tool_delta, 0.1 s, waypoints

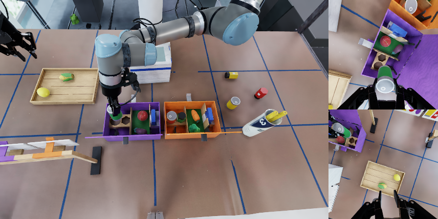R -534 498 465, 0 100 -1, -92 -1 -39, 40. L -198 628 292, -15 95 -27, 45 -17 -87, 53. Camera 793, 4 90 43, 100 -5 0

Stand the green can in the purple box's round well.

R500500500501499499501 L482482502501499506460
